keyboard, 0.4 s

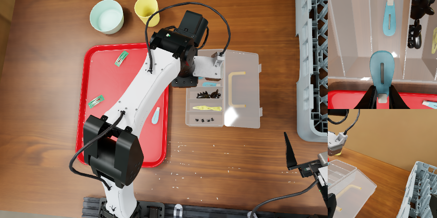R 201 663 77, -29 2 96, 93 -22 29, 94. L -73 769 255, 3 100 8, -4 8 -100, 14. Camera 869, -18 96 20, 98 18 0

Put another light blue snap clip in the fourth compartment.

L> d11 f3 x3
